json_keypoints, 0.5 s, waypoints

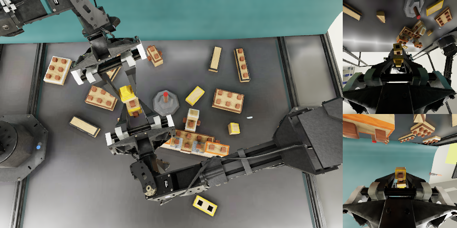R 58 73 186, 93 25 -27, -26 96 0, 30. L 83 85 235, -56 -30 -77, 31 -94 14, 30. Camera -120 -7 704, 29 -2 -96, -3 -100 1
{"right": {"points": [-53.1, 42.5, 218.8, 64.8, 48.7, 185.9, 51.5, 97.2, 185.8]}, "left": {"points": [150.0, 121.3, 327.8, 90.7, 61.6, 238.6, 74.8, 109.0, 231.7]}}

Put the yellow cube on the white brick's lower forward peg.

{"right": {"points": [-57.7, 41.2, 212.4, 56.5, 62.7, 180.7, 51.0, 81.9, 180.4]}, "left": {"points": [144.5, 122.7, 329.1, 79.7, 77.0, 238.5, 73.6, 95.9, 235.6]}}
